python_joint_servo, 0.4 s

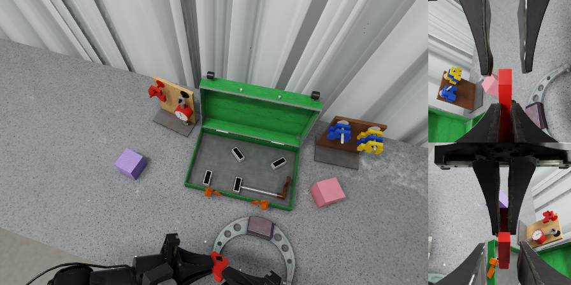R joints 44 58 -63 37 36 -85, 163 -12 275, 37 85 -38, 69 2 72, 26. L joints -49 57 -56 -31 31 82, 176 35 263, 40 -83 -38, -69 0 -73, 10. Camera 156 12 807, 43 13 -89, 29 -96 0
right.servo_j([0.771, 1.015, -1.098, 0.649, 0.636, -1.489])
right.gripper.move(0.026)
left.servo_j([-0.856, 0.991, -0.970, -0.537, 0.535, 1.434])
left.gripper.move(0.010)

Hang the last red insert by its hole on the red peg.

right.servo_j([0.803, 1.051, -1.092, 0.655, 0.577, -1.494])
left.gripper.move(0.000)
